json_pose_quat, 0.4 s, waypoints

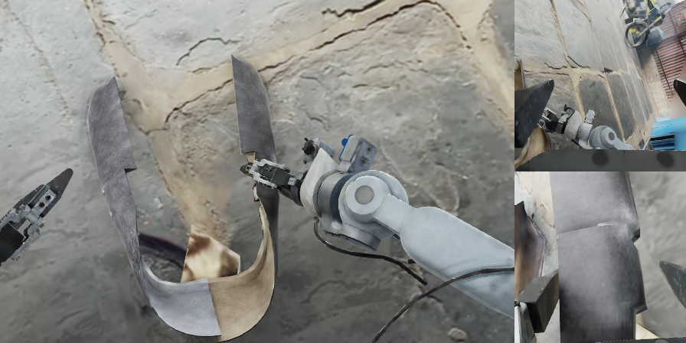R 494 -42 106, 44 45 -78, -38 -69 -61, 84. L 402 207 558, 71 -67 -23, -17 -47 86, 101. Camera 102 38 1428, 29 -5 -95, -18 -98 0
{"right": {"position": [0.494, -0.042, 0.106], "rotation": [0.293, -0.905, 0.262, -0.160], "gripper": 0.084}, "left": {"position": [0.402, 0.207, 0.558], "rotation": [0.496, 0.773, 0.132, 0.374], "gripper": 0.101}}

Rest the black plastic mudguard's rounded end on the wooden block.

{"right": {"position": [0.488, -0.045, 0.116], "rotation": [0.294, -0.906, 0.261, -0.158]}, "left": {"position": [0.402, 0.207, 0.559]}}
